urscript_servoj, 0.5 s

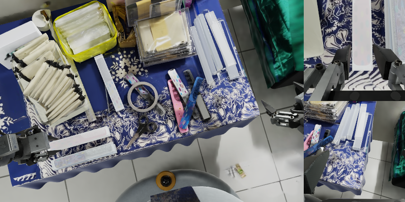R joints -121 70 71 135 26 -30 -33, 290 -333 190, 76 23 -61, 27 -96 -2, 98. L joints 24 -10 46 -99 -23 -3 46, 313 289 30, 3 -53 -84, -100 -5 0, 35. Camera 157 37 1153, 19 -5 -98, -24 -97 0
servoj([-2.1051, 1.2297, 1.2413, 2.3577, 0.4479, -0.5171, -0.5773]) # right
rq_move(0) # right
servoj([0.4164, -0.1807, 0.7978, -1.7273, -0.4072, -0.0461, 0.8096]) # left
rq_move(165) # left

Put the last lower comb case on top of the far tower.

servoj([0.4184, -0.0981, 0.7869, -1.8465, -0.5059, 0.0721, 0.7160]) # left
rq_move(164) # left
